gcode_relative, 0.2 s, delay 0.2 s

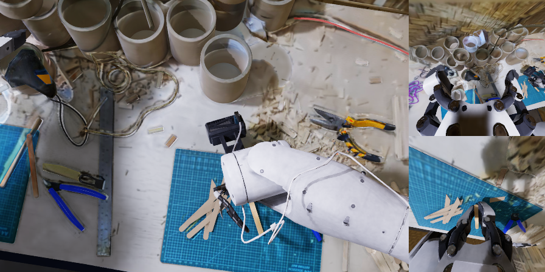R 315 -45 17, 3 1 -100, 40 -92 0, 8. L 458 346 369, 79 -22 -58, -26 -96 0, 120. Camera 217 25 952, 19 2 -98, 11 -99 0

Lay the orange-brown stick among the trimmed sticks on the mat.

T1 G91 G1 X-3.0 Y29.3 Z3.7 A0.0 B0.4 C1.2 S0.0
